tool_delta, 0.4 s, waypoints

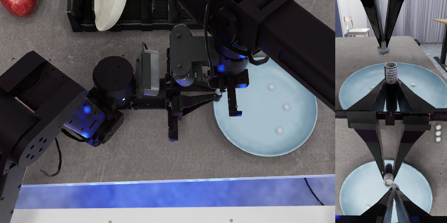R 106 698 277, 0 100 1, -4 -1 100, 3. L 99 755 271, 100 0 2, 2 0 -100, 12. Camera 845, 2 95 30, 100 -2 0

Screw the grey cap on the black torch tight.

R501499501501501500497 L499495499503500500488
